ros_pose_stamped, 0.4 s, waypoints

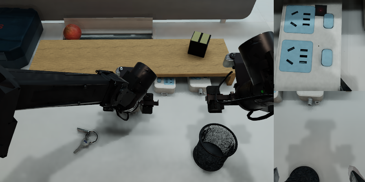R 296 -234 151, 45 0 -89, 1 -100 0, 87. L 392 21 21, 54 -2 -84, -6 -100 -2, 70. Camera -37 0 607, 64 0 -77, -1 -100 0
right_pose: {position: {x: 0.2959, y: -0.2339, z: 0.1509}, orientation: {x: -0.972, y: -0.005, z: -0.234, w: 0.000}}
right_gripper: {position: 0.0868}
left_pose: {position: {x: 0.3922, y: 0.0212, z: 0.0208}, orientation: {x: -0.959, y: 0.033, z: -0.282, w: 0.001}}
left_gripper: {position: 0.0702}

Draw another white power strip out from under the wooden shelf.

right_gripper: {position: 0.0878}
left_pose: {position: {x: 0.3847, y: 0.0236, z: 0.0232}, orientation: {x: -0.958, y: 0.026, z: -0.285, w: 0.002}}
left_gripper: {position: 0.0620}
